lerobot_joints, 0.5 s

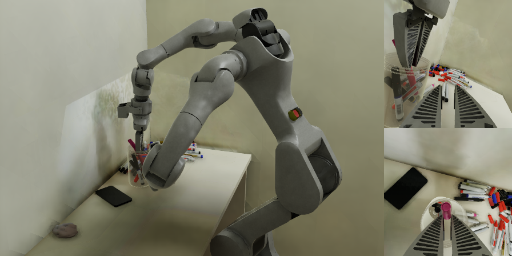R joints 52 -1 -124 -70 158 -49 -46, 526 28 148, 17 -6 -98, 52 -84 14, 15. L joints 59 59 47 -113 -51 -14 -5, 423 -15 125, 62 -76 -22, -69 -65 32, 29. Base. Camera -741 1300 894, 57 -74 -34, -79 -61 0
{"right_j1.pos": 52.2, "right_j2.pos": -0.8, "right_j3.pos": -124.1, "right_j4.pos": -69.6, "right_j5.pos": 157.8, "right_j6.pos": -48.8, "right_j7.pos": -45.9, "right_grip.pos": 13, "left_j1.pos": 59.2, "left_j2.pos": 58.8, "left_j3.pos": 46.9, "left_j4.pos": -113.4, "left_j5.pos": -50.8, "left_j6.pos": -14.2, "left_j7.pos": -5.0, "left_grip.pos": 24, "forward.pos": 0.0, "left.pos": 0.0, "turn_left.pos": 0.0}

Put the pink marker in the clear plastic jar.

{"right_j1.pos": 48.1, "right_j2.pos": 1.1, "right_j3.pos": -125.1, "right_j4.pos": -65.9, "right_j5.pos": 154.3, "right_j6.pos": -48.0, "right_j7.pos": -43.5, "right_grip.pos": 0, "left_j1.pos": 59.2, "left_j2.pos": 58.8, "left_j3.pos": 46.9, "left_j4.pos": -113.4, "left_j5.pos": -50.8, "left_j6.pos": -14.2, "left_j7.pos": -5.0, "left_grip.pos": 25, "forward.pos": 0.0, "left.pos": 0.0, "turn_left.pos": 0.0}
